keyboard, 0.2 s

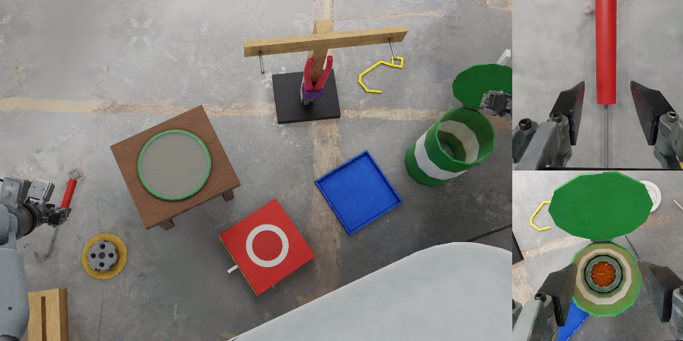R 443 849 334, 11 91 41, 96 0 -26, 53. L -468 1171 198, 6 96 29, 97 0 -22, 40. Camera 1200, 0 97 24, 100 0 0

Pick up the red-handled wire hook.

L> f6
